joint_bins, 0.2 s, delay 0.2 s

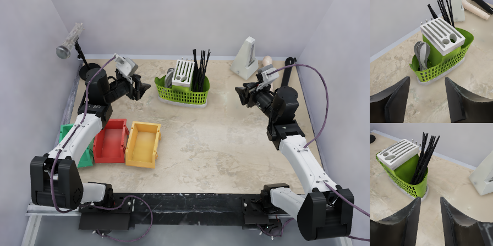R joints 5 62 42 15 -24 -2, 368 -193 279, 86 50 -10, 51 -86 -1, 30. L joints -6 77 53 11 35 11, 400 169 266, 73 -66 -18, -68 -73 -6, 50. Camera -152 11 975, 47 0 -88, 1 -100 0

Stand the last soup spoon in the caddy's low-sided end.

128 128 128 128 128 128 91 127 118 123 126 120 123 148
